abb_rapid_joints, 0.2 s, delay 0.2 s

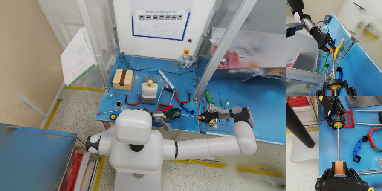R joints -10 114 -33 -78 74 -35 77, 302 -432 95, 11 69 -71, 99 -16 -1, 22. L joints -23 6 60 -100 42 4 -33, 325 -277 90, 28 -93 -26, -48 10 -87, 49. Camera -199 -34 1173, 52 3 -85, 7 -100 1
T_ROB_R: MoveAbsJ [-10.0,113.9,-32.8,-78.3,73.9,-35.0,76.7], vmax, fine, tool0;
T_ROB_R: g_MoveTo 21.9;
T_ROB_L: MoveAbsJ [-22.8,5.5,59.8,-100.4,42.4,3.9,-32.9], vmax, fine, tool0;
T_ROB_L: g_MoveTo 49.5;

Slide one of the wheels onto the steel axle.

T_ROB_R: g_MoveTo 0.0;
T_ROB_L: MoveAbsJ [-24.6,4.7,61.9,-98.9,41.4,5.4,-31.5], vmax, fine, tool0;
T_ROB_L: g_MoveTo 6.6;
